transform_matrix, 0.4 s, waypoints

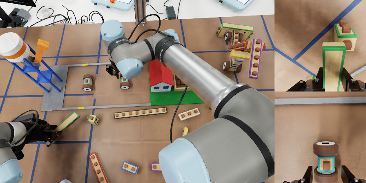R 612 86 75, 0 0 -100, 3 -100 0, 48. L 347 358 100, 24 -25 -94, 70 71 0, 31. Camera 192 -19 828, 41 5 -91, 0 -100 -5
right matrix: 1.000 0.027 -0.002 0.612 0.027 -1.000 0.003 0.086 -0.002 -0.003 -1.000 0.075; gripper: 0.048
left matrix: -0.669 0.703 0.242 0.347 0.659 0.711 -0.245 0.358 -0.344 -0.005 -0.939 0.100; gripper: 0.031

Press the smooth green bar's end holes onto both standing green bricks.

right matrix: 1.000 0.026 -0.002 0.612 0.026 -1.000 0.003 0.086 -0.002 -0.003 -1.000 0.075
left matrix: -0.669 0.703 0.243 0.357 0.659 0.712 -0.244 0.368 -0.344 -0.003 -0.939 0.099; gripper: 0.000
